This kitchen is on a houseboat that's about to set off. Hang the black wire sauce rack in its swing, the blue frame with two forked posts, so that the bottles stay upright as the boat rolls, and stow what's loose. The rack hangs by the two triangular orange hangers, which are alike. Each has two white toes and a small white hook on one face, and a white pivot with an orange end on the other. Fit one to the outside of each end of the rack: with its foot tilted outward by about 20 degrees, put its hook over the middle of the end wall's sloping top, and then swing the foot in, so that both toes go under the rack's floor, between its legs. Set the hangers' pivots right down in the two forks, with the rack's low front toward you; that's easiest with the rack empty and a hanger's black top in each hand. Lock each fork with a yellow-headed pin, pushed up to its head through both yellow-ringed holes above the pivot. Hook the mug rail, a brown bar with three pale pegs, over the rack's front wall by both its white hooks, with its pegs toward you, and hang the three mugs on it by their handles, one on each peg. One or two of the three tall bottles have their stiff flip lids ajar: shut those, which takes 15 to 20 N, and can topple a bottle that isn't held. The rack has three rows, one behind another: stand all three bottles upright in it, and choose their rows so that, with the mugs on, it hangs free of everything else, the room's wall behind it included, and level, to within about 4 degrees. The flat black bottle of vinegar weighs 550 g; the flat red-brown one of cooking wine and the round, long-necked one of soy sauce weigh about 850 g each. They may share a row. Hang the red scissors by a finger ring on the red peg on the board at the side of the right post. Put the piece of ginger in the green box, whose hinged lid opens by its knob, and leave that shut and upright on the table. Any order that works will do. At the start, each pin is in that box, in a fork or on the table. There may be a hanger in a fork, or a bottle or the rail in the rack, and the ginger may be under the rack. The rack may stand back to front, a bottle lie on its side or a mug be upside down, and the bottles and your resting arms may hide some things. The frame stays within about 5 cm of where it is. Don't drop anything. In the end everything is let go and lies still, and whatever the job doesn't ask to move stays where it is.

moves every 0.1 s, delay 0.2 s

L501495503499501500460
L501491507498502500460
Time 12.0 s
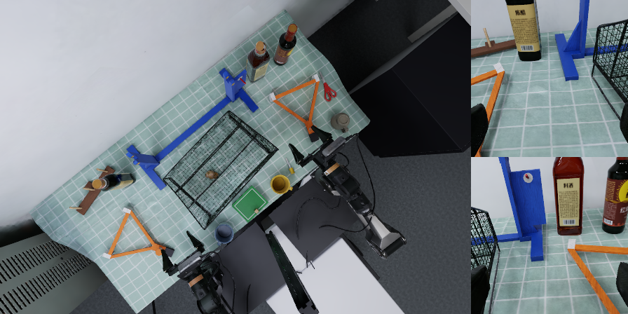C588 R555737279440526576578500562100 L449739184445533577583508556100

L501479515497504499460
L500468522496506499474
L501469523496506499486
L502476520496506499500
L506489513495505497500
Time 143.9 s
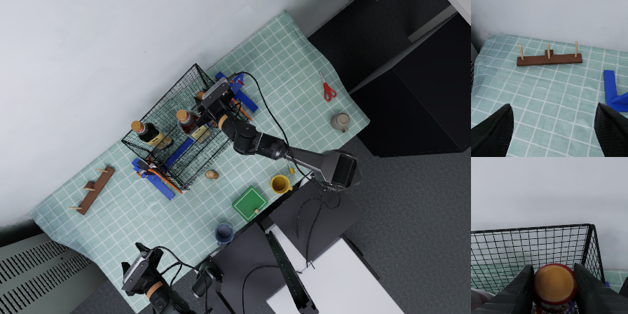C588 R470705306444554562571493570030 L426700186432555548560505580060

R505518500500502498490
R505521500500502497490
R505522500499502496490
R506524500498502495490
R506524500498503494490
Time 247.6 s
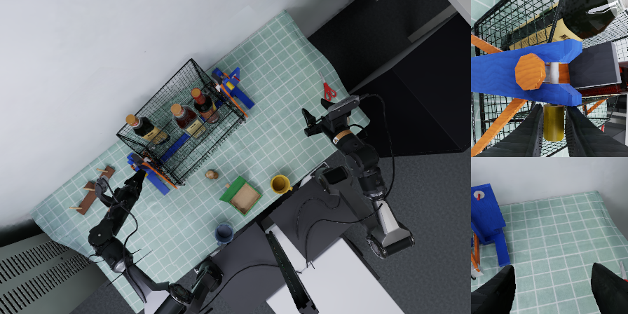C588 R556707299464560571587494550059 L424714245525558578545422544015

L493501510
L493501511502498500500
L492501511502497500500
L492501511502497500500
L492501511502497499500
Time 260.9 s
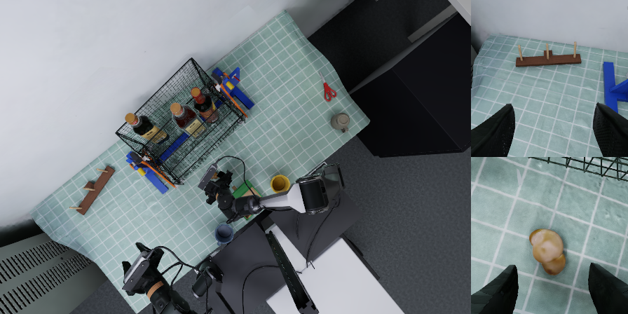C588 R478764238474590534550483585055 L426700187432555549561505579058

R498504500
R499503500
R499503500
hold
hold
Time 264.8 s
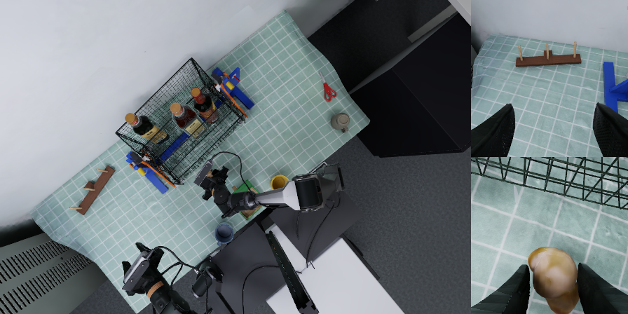C588 R474765242473590534550483585037 L426700187432555549561505579058

R500498499
hold
hold
hold
R501492500500500501490
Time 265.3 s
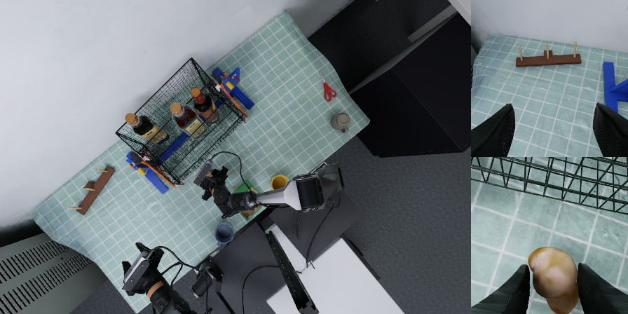C588 R474763242472590534550483585037 L426700187432555549561505579058

R502484499500499502490
R506466496499498505490
R509452493498496507490
R520451482497494506490
R528457474497492504490
R541474463498491501490
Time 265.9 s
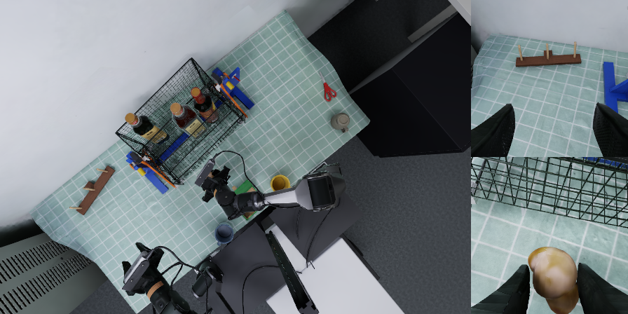C588 R476748241464588532549489586037 L426700187432555549561505579058

R549486457499490499490
R556496456499490498490
R560499459499490498490
R554512467500492497490
R547523474502494496490
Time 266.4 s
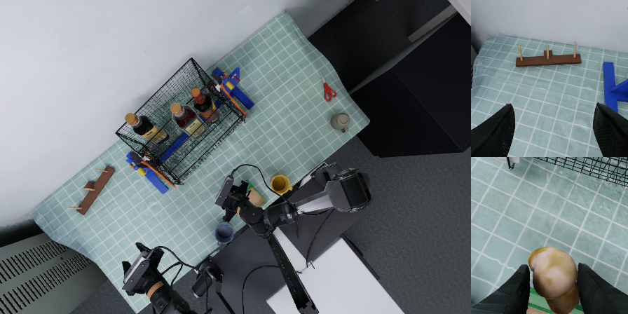C588 R493739225459588524537492592037 L426700187432555549561505579058

R533542483505497495490
R523553488507499494490
R514548493506500495490
R508539494504500496490
R504523496
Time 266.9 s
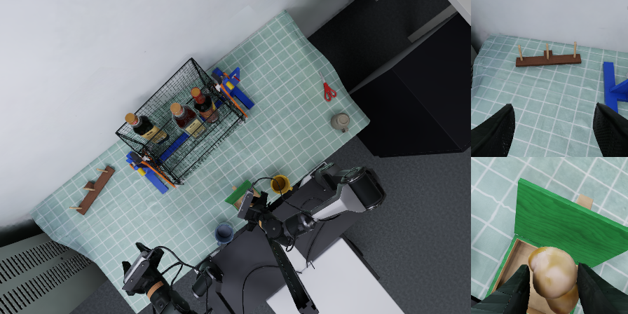C588 R510751217464590526531485594037 L426700187432555549561505579058

R501513497
R500508499
R500507499
R500507499
R500506499
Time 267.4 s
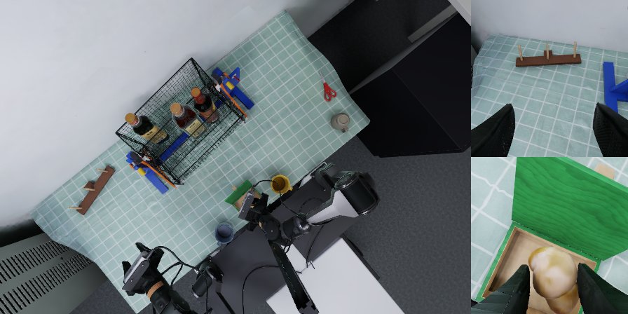C588 R512757216466590527532483593037 L426700187432555549561505579058

R500505499
R501503500
hold
hold
hold
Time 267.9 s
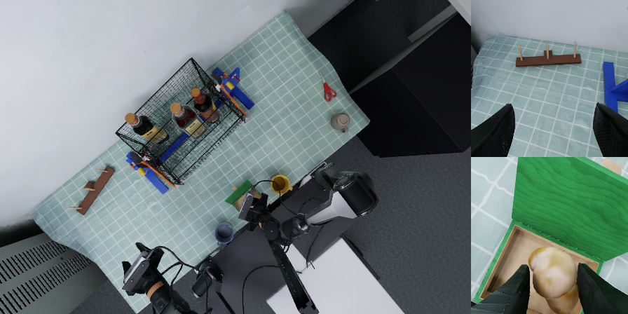C588 R512759216466590528531483594036 L426700187432555549561505579058

hold
R500507500
R501514499
R501524499
R501530499
R500530499
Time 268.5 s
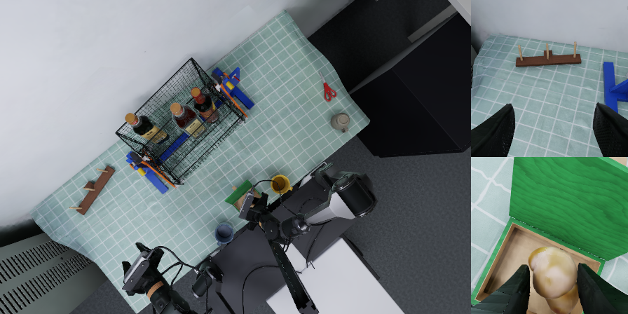C588 R512763216466590528530482594036 L426700187432555549561505579058

R500529500
R499521499
R499514500
R499506500
R500502501
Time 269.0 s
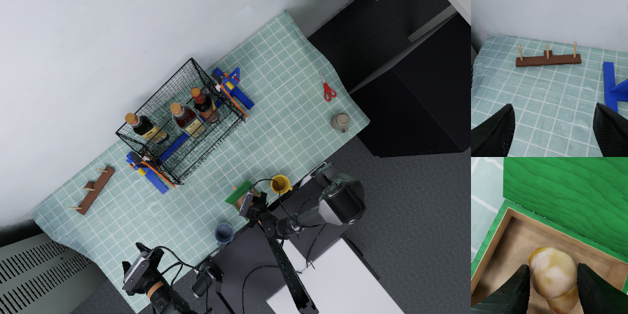C588 R512773215466590528530482594036 L426700187432555549561505579058

hold
hold
hold
R501501501500500500514
R501500501500500500513
R500500501500500500511
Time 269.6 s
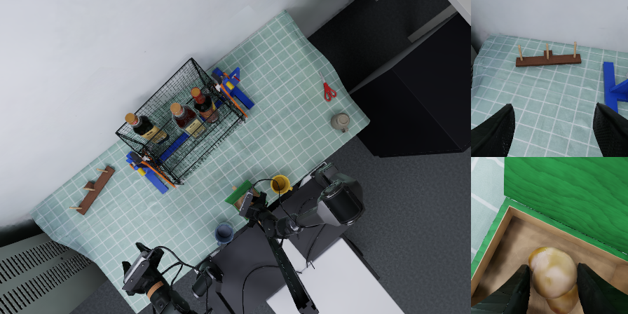C588 R512774215466590528530483594037 L426700187432555549561505579058

hold
R500493500
R500486500
R499472501
R499460501
R496446502498502502460
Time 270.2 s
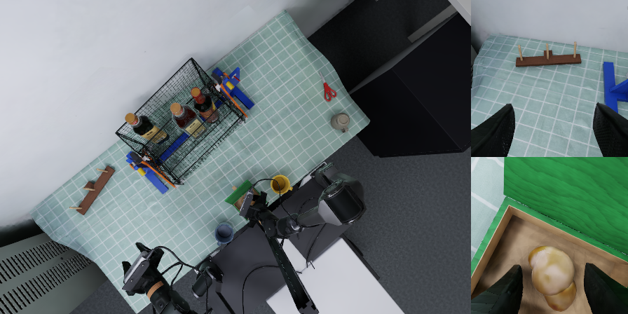C588 R512771215466590527529483594048 L426700187432555549561505579058

R495437503495502502460
R493432506491502502466
R492430509487503502485
R480442517479509500500
R467453523472514498500
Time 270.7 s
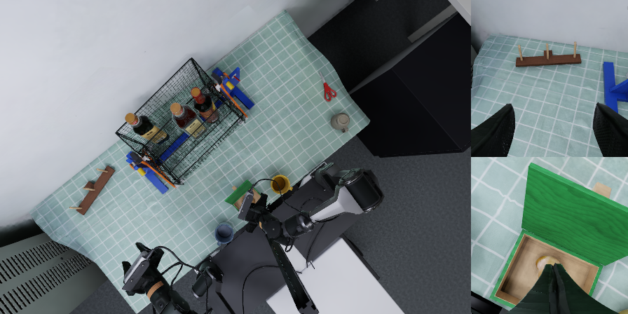C588 R509747216462590520532492594000 L426700187432555549561505579058

R458464528470515500500
R454470528471514502500
R464506520479509499500
R473536512486504496500
R484554505492501495500
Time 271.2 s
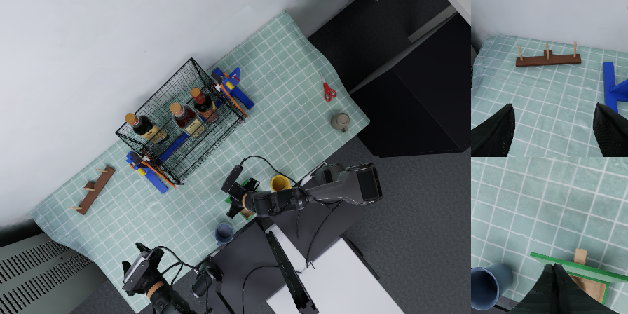C588 R494732226464593497550522583000 L426700187432555549561505579058

R490558502495500496500
R497543496497500499500
R501528492
R508508484
R513495479
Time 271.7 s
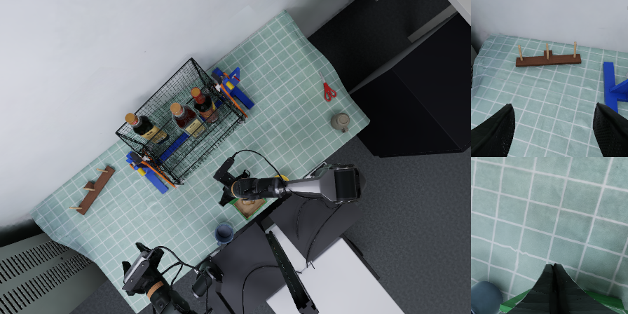C588 R491752229471595489554526580000 L426700187432555549561505579058

R521491475
R523490475
R524493474
R525495474
R525500474
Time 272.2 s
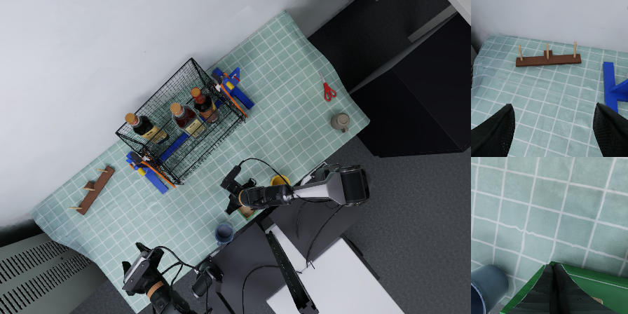C588 R496751221469594488554528579000 L426700187432555549561505579058

R524504475499500499500
R522509476
R519512476
R515516478
R513520480
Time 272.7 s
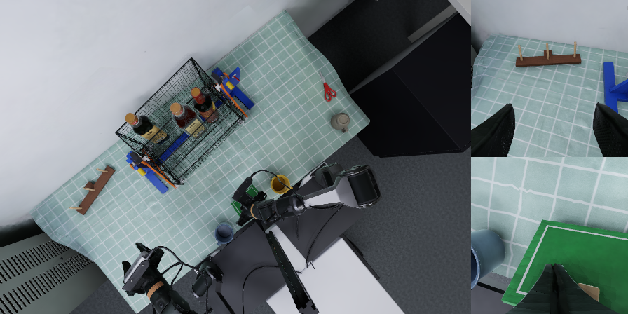C588 R508754210472595489554526580000 L426700187432555549561505579058

R510522484
R508525486
R505523490
R502519493
R500513495
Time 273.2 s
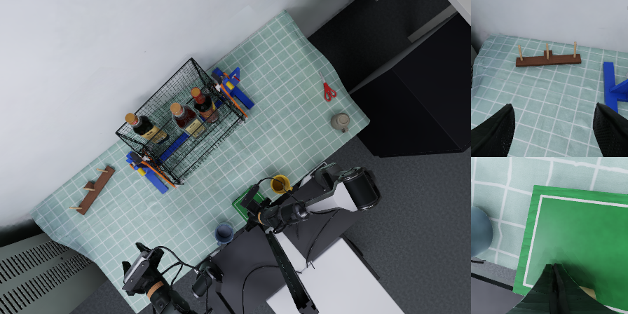C588 R512762205470595489555526579000 L426700187432555549561505579058

R499509496
R499505497
R500504498
R501504498
R502504499
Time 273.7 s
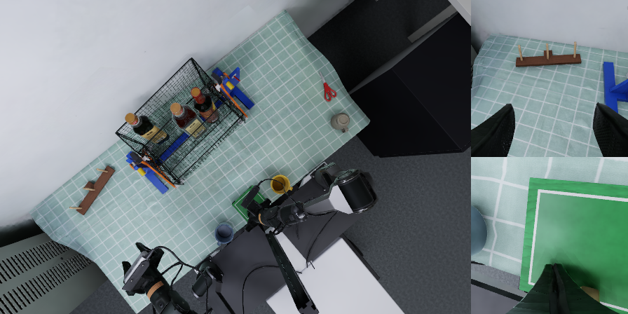C588 R512766204469594488555528579000 L426700187432555549561505579058

R502504499
R502504498
R502504499
R502504499
R502504499
R502504500
R502499500 L492498505500498497475
R502494500 L484496510500497495475
